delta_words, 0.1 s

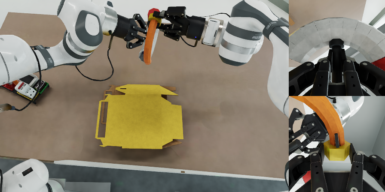R 48 575 564, -96 2 28, -2 -100 0, 49. L 29 694 589, 80 58 15, 24 -54 81, 17. Camera 965, 1 90 43, 100 -2 0

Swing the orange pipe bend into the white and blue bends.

R left 14 down 5 away 18 tipaway 1 cw 1 close 39 L right 0 close 17
